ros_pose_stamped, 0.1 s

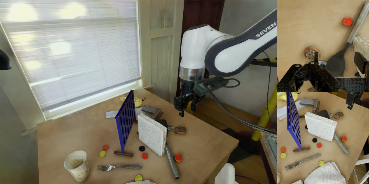R 473 0 227, -2 -2 -100, 58 82 -2, 66. Camera 429 522 601, 42 -78 -47, -89 -45 -7
pose: {position: {x: 0.4727, y: -0.0002, z: 0.2272}, orientation: {x: -0.303, y: -0.953, z: 0.011, w: 0.004}}
gripper: {position: 0.0662}

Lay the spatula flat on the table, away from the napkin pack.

pose: {position: {x: 0.4776, y: 0.0331, z: 0.2020}, orientation: {x: -0.338, y: -0.941, z: 0.008, w: 0.002}}
gripper: {position: 0.0658}
